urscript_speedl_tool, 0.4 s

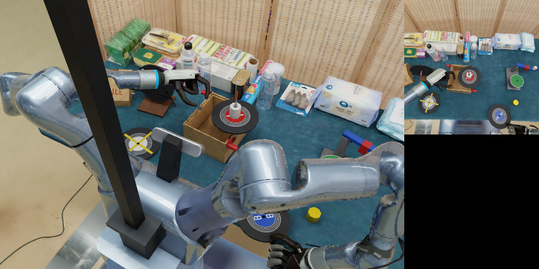R 189 918 416, -47 3 88, -4 100 -5, 5, tips -14 100 106, -34 108 136, -40 79 99, -55 78 85, -68 79 71. L -4 748 784, 61 54 -58, 76 -18 63, 37, tips -5 95 122, 12 123 147, 17 79 86, 33 80 75, 51 81 70. Camera 963, 0 76 65, 100 0 0

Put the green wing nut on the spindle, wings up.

speedl(in_tool([-0.110, -0.124, 0.210, -0.21, 0.25, 1.02]), a=5) # right
rq_move(255) # right
set_thumb([0.000, 0.000, 0.000]) # right
set_index([0.000, 0.000, 0.000]) # right
set_middle([0.000, 0.000, 0.000]) # right
set_ring([0.000, 0.000, 0.000]) # right
set_little([0.000, 0.000, 0.000]) # right
speedl(in_tool([0.050, -0.224, -0.042, 0.02, -0.54, 0.50]), a=5) # left
rq_move(178) # left
set_thumb([0.000, 0.002, -0.003]) # left
set_index([0.000, -0.003, -0.001]) # left
set_middle([0.000, 0.000, 0.000]) # left
set_ring([0.000, 0.000, 0.000]) # left
set_little([0.000, 0.000, 0.000]) # left
